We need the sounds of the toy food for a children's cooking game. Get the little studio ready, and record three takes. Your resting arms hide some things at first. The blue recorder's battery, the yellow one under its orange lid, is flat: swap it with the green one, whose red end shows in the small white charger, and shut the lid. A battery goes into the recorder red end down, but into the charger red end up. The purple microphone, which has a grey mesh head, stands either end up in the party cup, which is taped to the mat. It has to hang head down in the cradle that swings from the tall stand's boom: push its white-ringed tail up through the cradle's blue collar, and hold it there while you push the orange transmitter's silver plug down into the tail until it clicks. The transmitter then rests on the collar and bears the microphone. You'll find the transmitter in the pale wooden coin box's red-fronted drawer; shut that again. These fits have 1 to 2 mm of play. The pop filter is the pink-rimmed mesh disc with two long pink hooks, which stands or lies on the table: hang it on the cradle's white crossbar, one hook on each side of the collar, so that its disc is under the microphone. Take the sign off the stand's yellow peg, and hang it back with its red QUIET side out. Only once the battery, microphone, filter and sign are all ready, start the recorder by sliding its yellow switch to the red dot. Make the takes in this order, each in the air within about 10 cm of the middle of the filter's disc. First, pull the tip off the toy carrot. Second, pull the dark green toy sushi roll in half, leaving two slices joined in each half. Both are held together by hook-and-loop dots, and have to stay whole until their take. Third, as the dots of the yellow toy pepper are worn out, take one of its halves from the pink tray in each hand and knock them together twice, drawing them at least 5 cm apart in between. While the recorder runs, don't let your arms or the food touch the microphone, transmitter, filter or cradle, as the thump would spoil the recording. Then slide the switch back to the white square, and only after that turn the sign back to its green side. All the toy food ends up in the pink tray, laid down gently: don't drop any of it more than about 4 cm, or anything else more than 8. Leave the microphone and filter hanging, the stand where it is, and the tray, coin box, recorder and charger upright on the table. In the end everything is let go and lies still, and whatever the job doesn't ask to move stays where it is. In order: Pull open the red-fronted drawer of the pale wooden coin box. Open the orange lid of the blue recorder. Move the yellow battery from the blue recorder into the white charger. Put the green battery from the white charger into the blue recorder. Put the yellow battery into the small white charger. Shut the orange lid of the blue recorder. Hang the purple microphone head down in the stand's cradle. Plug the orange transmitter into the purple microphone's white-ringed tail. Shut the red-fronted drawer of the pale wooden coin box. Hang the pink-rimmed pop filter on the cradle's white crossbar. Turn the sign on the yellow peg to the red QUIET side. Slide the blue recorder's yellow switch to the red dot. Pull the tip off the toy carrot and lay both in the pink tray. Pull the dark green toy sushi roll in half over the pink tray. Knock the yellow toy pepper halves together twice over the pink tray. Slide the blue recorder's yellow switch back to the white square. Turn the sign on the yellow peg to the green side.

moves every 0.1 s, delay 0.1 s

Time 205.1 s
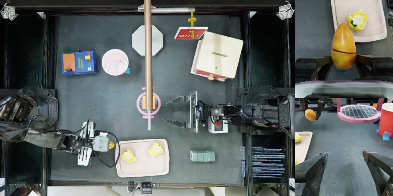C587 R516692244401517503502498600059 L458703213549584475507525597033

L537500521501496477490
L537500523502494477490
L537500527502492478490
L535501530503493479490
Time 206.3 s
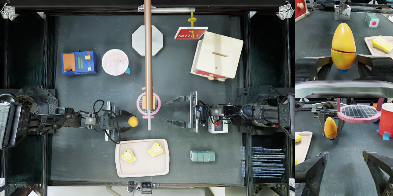C587 R516692244401517503502498600059 L489703236595531494505506600033

R492500500 L521494519503496490490
R485501500 L521494515502498493490
R481500501 L520495516502497494490
R483501501 L518495515502497494490
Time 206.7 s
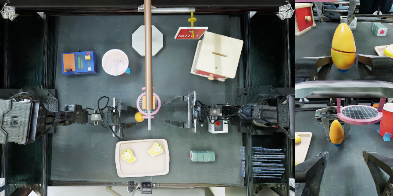C587 R514692244401517502502498600059 L495702241598521497502502600033

R485501501501500501500 L515496512501498496490
R486500502 L513495510
R488499502 L511496509501499499490
R489500502 L510497508
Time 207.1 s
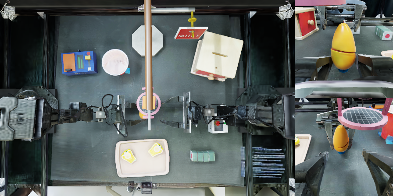C587 R510692244401516502502498600059 L499702243598518499501501600033

R490499502 L509497508
R491500502 L509496508
R491500502 L509496508500499500490
R491500502 L508496508
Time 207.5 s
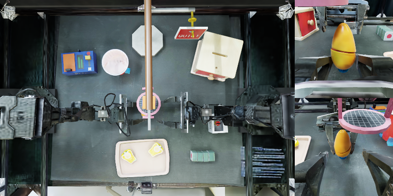C587 R507692244401516502502498600059 L501702244598519498502500600033

R493500502 L507496507
R495499502 L506493506
R496499502 L505493505500499497490
R496499502 L505493506500498497490
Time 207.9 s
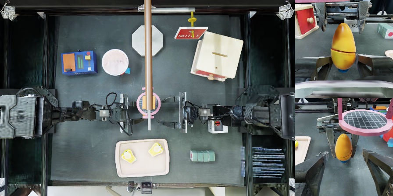C587 R506693244401517502502498600059 L502703245598521498502500600033

R496499502 L505492506500498497490
R496499502 L504494504
R498499502 L502496503
R499499502 L501498501
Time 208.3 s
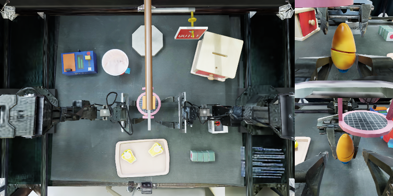C587 R506692244401516502502498600059 L503702245598519499501500600033

L501498501
hold
hold
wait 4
R490503499
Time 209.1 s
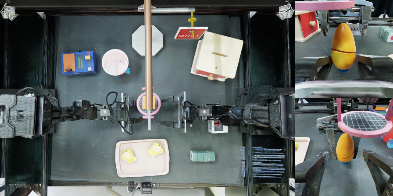C587 R505692244401516502502498600059 L503701246598519500500500600033

R481506499
R479508499
R481508500
R488505499
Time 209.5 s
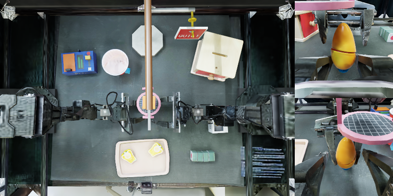C587 R500694244401516502502498600059 L503701246598519500500500600033

R494502499
hold
hold
hold
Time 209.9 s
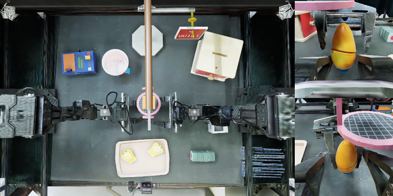C587 R497695244401516502502498600059 L503701246598519500500500600033

hold
R500500500500500500460
R500500500500500500460
R500500499500500500460
R500500499500500500466
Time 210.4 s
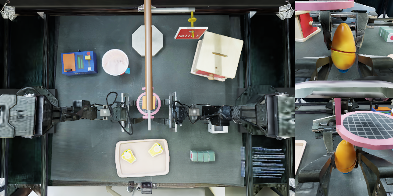C587 R497695245401516503502498600035 L503701246598519500500500600033

R500500499500500500466
R500500499500500500466
L501504500
L502508500
L502510500
